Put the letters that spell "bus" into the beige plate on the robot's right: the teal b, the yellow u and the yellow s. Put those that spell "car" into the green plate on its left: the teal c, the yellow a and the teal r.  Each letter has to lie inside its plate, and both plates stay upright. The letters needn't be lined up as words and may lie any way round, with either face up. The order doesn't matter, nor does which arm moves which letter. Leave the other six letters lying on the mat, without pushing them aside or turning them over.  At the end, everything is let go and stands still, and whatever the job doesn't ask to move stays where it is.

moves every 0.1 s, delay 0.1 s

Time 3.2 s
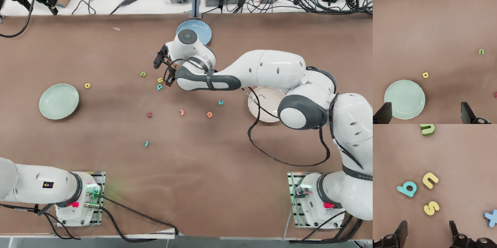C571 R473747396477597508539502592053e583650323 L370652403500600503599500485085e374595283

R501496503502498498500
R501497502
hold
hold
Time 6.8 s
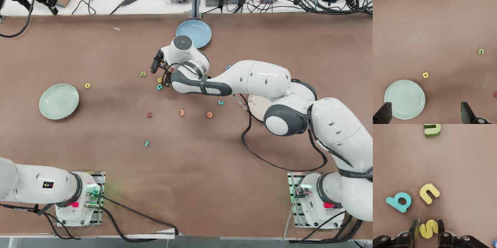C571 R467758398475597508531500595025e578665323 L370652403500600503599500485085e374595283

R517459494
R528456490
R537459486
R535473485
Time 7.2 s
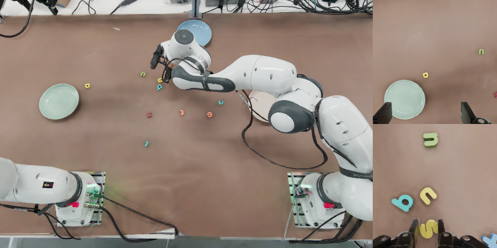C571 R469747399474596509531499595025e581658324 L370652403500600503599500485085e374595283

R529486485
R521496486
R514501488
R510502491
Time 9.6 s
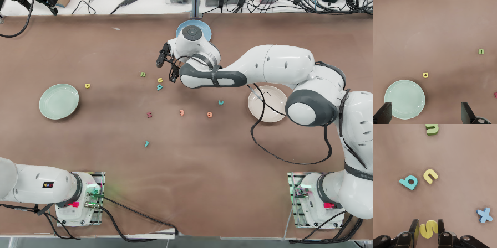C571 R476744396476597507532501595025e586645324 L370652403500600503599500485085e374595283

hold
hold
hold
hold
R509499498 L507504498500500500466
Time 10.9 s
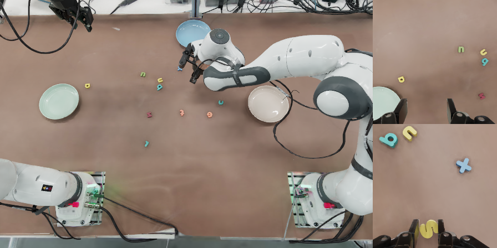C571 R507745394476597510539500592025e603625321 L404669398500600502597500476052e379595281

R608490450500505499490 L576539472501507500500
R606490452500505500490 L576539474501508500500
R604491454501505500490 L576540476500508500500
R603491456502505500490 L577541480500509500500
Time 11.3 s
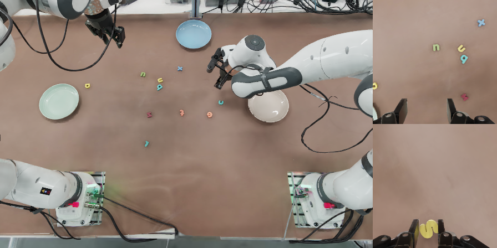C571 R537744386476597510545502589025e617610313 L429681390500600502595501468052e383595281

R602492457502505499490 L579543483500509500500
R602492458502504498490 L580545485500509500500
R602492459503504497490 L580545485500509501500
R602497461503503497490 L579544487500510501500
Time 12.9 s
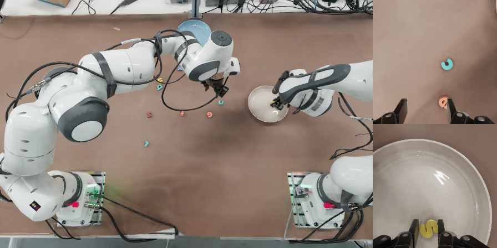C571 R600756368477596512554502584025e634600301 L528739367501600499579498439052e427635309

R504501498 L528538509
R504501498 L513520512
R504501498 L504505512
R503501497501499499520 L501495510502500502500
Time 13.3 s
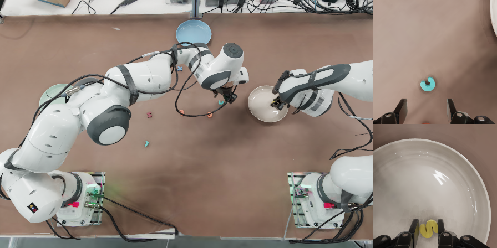C571 R600755369477596513553501585025e634600301 L533748368501600498580498439052e433646311

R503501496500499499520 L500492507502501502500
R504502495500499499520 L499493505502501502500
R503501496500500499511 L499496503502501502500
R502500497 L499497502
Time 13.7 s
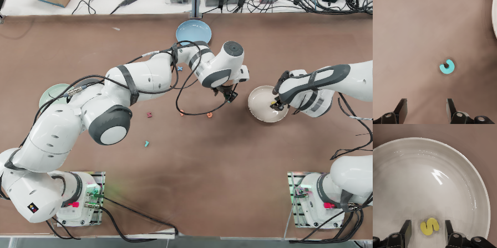C571 R601756368478596513553500585045e634600301 L533747369501600499579499439052e434647311

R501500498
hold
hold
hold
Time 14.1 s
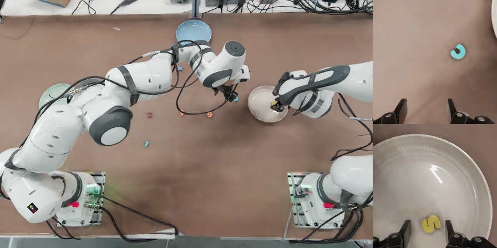C571 R601756367478597513553500585044e634600301 L533746369500600500579500439052e434647311

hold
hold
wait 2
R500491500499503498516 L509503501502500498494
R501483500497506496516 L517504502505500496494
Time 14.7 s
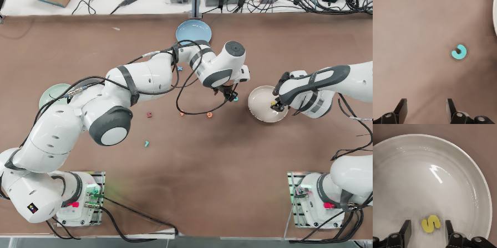C571 R601756368478597513553500585045e634599300 L533746369500600500579501439052e435648310

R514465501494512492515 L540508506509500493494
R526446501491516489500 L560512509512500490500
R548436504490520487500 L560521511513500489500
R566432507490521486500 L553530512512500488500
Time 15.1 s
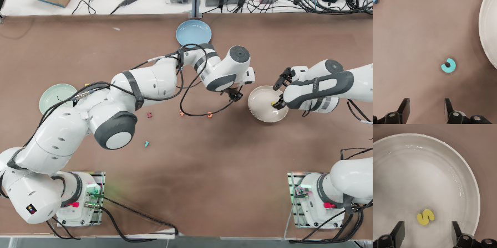C571 R607748369488599507563502577060e632596291 L544748371505599510579502438046e438654308

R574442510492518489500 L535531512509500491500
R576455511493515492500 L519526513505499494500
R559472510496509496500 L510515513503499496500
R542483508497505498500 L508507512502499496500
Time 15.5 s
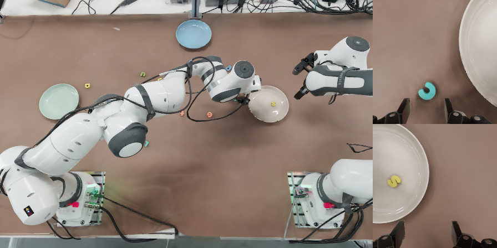C571 R629733372499600502575500566060e632593278 L552758372510598516579502438046e442664306

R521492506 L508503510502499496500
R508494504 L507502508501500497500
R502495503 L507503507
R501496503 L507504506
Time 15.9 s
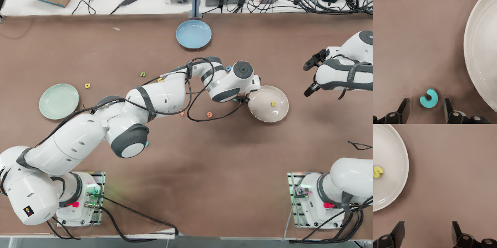C571 R634732372500600501577499564060e633593277 L552759374511598517579501439046e442668306

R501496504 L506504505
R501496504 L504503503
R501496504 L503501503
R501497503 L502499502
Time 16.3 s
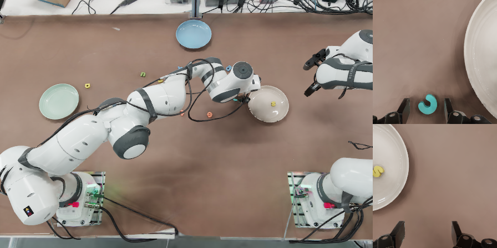C571 R634731373500600500577500564060e633593277 L554760375512598518580501440046e443671306

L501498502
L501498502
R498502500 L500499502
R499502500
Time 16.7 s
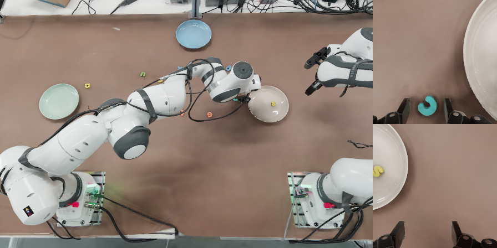C571 R634730373500600500576500565060e633593277 L554760375513598518579501439046e443671306

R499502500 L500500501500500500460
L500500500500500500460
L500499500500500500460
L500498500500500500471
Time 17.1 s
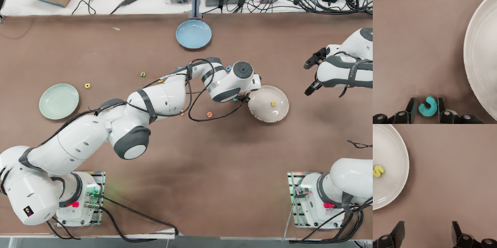C571 R634730373500600500576500565060e633593278 L554760375513598518579501439023e443671306

L499497499500500500477
L498496498500500500477
L497492496500500500477
L496487495
L492472492
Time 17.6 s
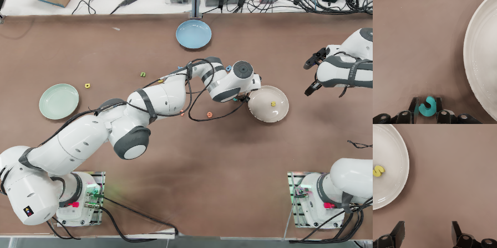C571 R634730373500600499576500565060e633593278 L554759375513597518579501439023e443669306

L486459490
L477456489
L467459490
L469473490
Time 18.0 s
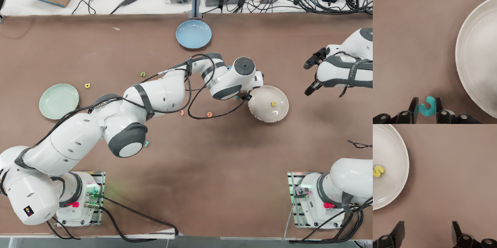C571 R634730373500600500576500565060e633593278 L553748375514597519578501437023e441660306

L473486490
L481496489
L488501490
L493502491
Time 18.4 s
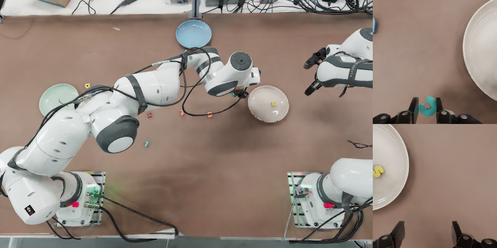C571 R634730373500600500576500565060e633593278 L548745374512598519578502437023e438650307

L494500492499498498490
L492500492
L490504491
L490509490497500502490
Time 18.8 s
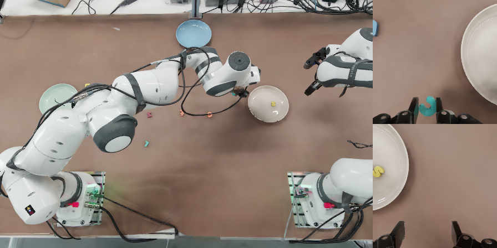C571 R634730373500600500576500565060e633593278 L548742374515597520579501439023e437647307

L493512491497500502490
L497512493
L500508495
L502504498
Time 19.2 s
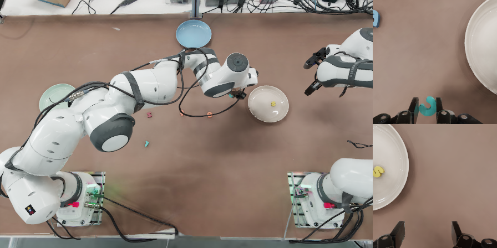C571 R634730373500600500576500565060e633593278 L546744372513598518579501439023e436645307

L503501500
L504500502
L503501502
L503501502
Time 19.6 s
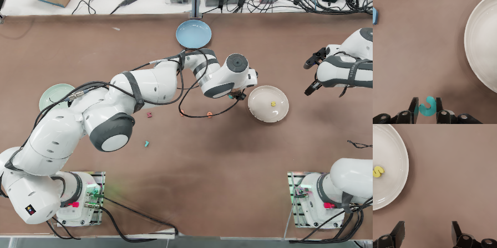C571 R634730373500600500576500565060e633593278 L546745372513598518579501439023e436645307

L503501501
L504501501
L503501501
L503501501
L502501501
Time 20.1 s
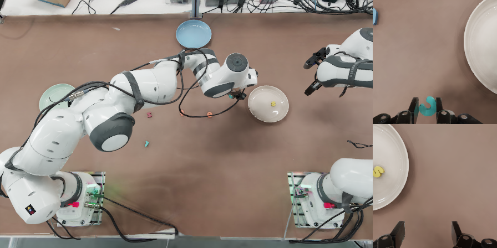C571 R634730373500600500576500565060e633593278 L546744372513598518579500439023e436646307

L502501501
hold
hold
hold
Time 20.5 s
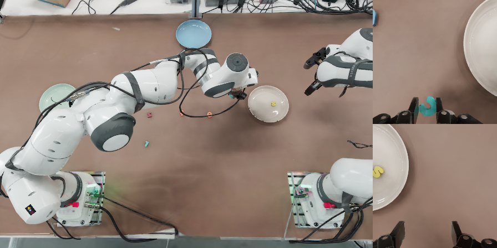C571 R634730373500600500576500565060e633593278 L547745372514597518580500440023e436646307

hold
hold
hold
L498500499
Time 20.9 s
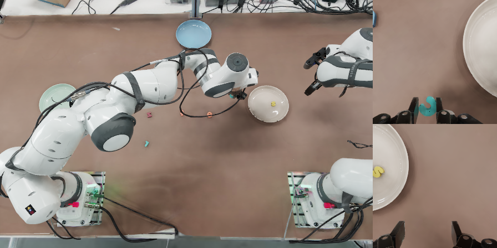C571 R634730373500600500576500565060e633593278 L547745372514597518579500439023e436647307

L498500499
L498500499
L498500499
R492500500 L489500500
R484501501 L481499500
R460502503501500501500 L455499501
R439503505502500502500 L431497501501499500490
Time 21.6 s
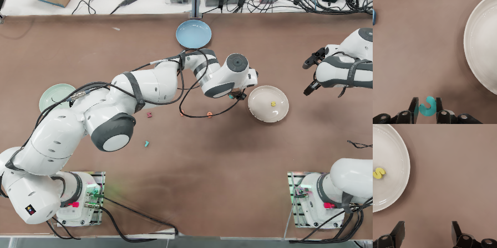C571 R628731374500600501576500565060e632593278 L543746372513598517579500439023e433642308

R419503507503500503500 L407493501501498500490
R408503507503500504500 L389490498501497501490
R404503509503501505500 L380488494501496501490
R404504510503501506500 L377488490501496501490
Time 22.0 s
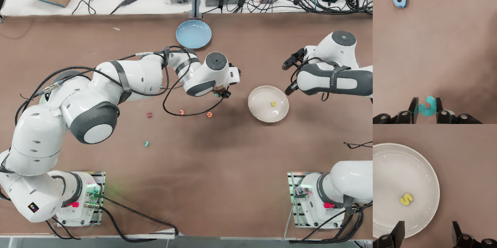C571 R605731374499600504576498565060e630593280 L522746375513598518581500441023e424629308

R405504512504501506500 L378489486501496500490
R406505513504501506500 L381490485500496500490
R406506513504500506500 L383491485501496499490
R406507513504500506500 L385491486501496499490
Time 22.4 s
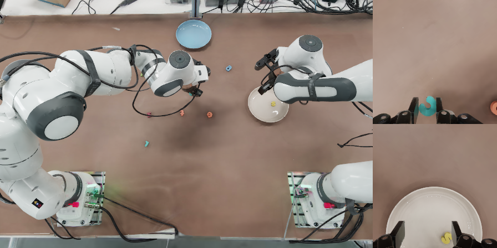C571 R576732375493599510577498564060e627595287 L490745375511598518583501444023e409614304

R405507514504500506500 L387491486501495499490
R404507514504501506500 L388491486502495499490
R404507514504501506500 L390491486502495499490
R404507515504501506500 L391490486502495499490
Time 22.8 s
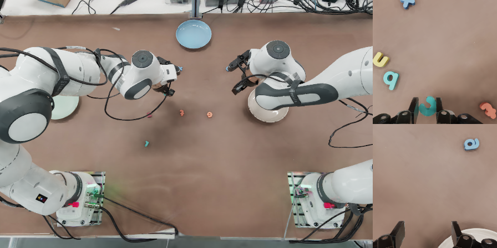C571 R547733376488598516577499564060e621600298 L459745375510598517586500449023e396604298

R405507517504501506500 L392490486502495499490
R406507518505501505500 L393490486503494499490
R405507519505501504500 L394491486503494500490
R405507519505501504500 L396491486503495500490
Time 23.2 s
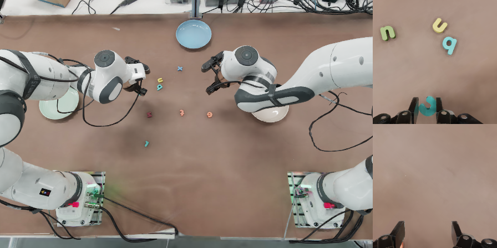C571 R518734377482596522577500564060e611608307 L428744374510598517589499454023e386599291

R405507518504501503500 L396491487503495501490
R406507519504501502500 L396491488504495501490
R406508521503501501500 L395492489504495501490
R405510522503501500500 L396492489503495501490
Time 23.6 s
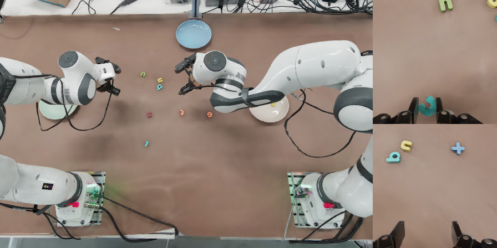C571 R490735378477594525577502564060e597620313 L398743373510598518591498458023e379596285

R410518525 L397493488503495501490
R416525528 L399493488502496501490
R439529527 L401494487501496501490
R459530526 L403494486501497501490
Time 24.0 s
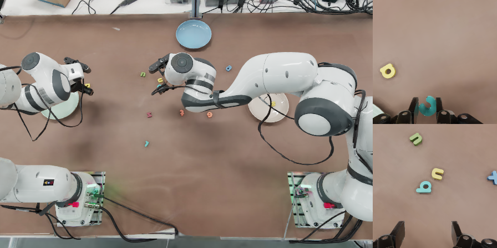C571 R465741381478594526577501563060e583637315 L366743373509598520592500461023e373595283

R479521521 L405497489
R491509516 L406501492500498500490
R497498511 L416516494
R499493507 L424531496
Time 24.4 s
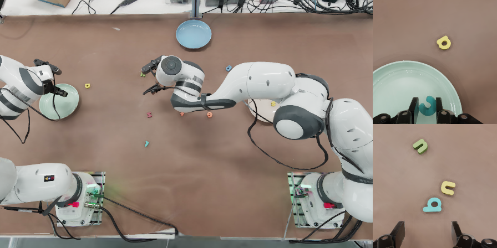C571 R460747386477593527579502562060e577649317 L334741370508597523593501463023e367597286

R500492504501498498500 L448542496
R500495501 L468546496
L484538497
R502501499 L492528498
